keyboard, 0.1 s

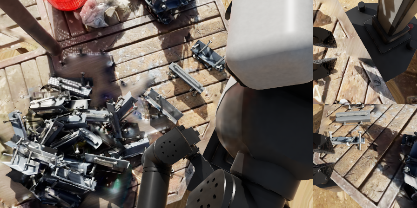R 267 1047 505, -26 86 -43, 54 50 68, 18. L 123 1126 57, 18 98 6, -82 19 -54, 20. Camera 1165, 0 99 17, 100 0 0

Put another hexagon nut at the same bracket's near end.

L> a8 f1 s15 k1 e1 j1 x1
